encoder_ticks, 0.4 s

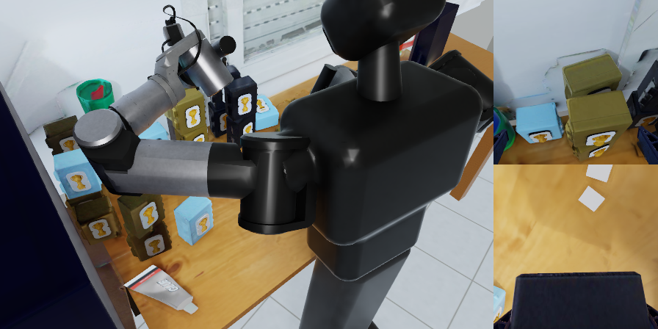R joints -26 -35 31 -129 -55 95 19, 244 -49 120, 4 37 -93, -73 -62 -28, 90. L joints -69 71 -45 -126 44 79 20, 513 173 362, 81 -7 -58, -9 -100 0, 102. Camera -360 473 992, 59 -35 -73, -50 -86 0
1748,1645,2396,579,1420,3126,2260,90,1263,2854,1535,612,2547,2941,2281,102

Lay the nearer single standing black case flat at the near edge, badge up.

1890,1633,2304,662,1297,3041,2339,49,1263,2854,1535,612,2547,2941,2281,103
